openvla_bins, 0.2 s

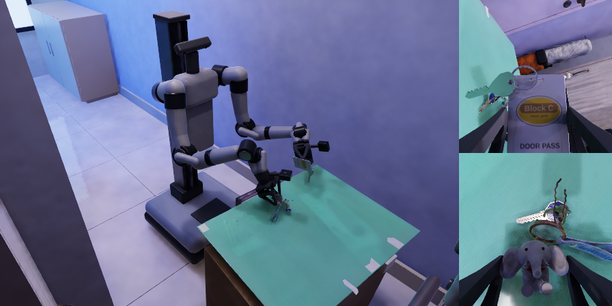R 184 177 1276, 50 81 32, -37 53 -77, 56. L 301 39 1310, -12 56 -82, -31 -81 -50, 53. Base. Camera 907, 0 -83 -56

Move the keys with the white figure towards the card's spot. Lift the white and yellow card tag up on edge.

131 130 131 128 128 126 143 130 124 127 122 120 134 131 128 128 128
